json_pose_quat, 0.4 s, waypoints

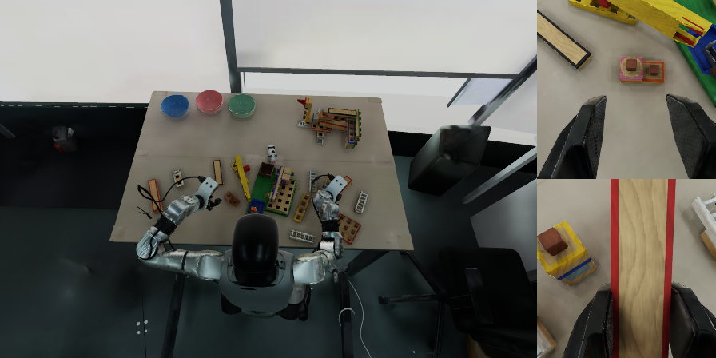R 367 -296 47, 53 -52 -67, -70 -71 0, 31. L 289 180 125, 56 -39 -73, -58 -81 -2, 43. Camera -180 -18 1139, 48 0 -88, 4 -100 2
{"right": {"position": [0.367, -0.296, 0.047], "rotation": [0.155, 0.847, -0.345, 0.374], "gripper": 0.031}, "left": {"position": [0.289, 0.180, 0.125], "rotation": [0.106, 0.884, -0.288, 0.352], "gripper": 0.043}}

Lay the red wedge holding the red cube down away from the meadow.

{"right": {"position": [0.368, -0.296, 0.057], "rotation": [0.153, 0.846, -0.347, 0.374], "gripper": 0.000}}
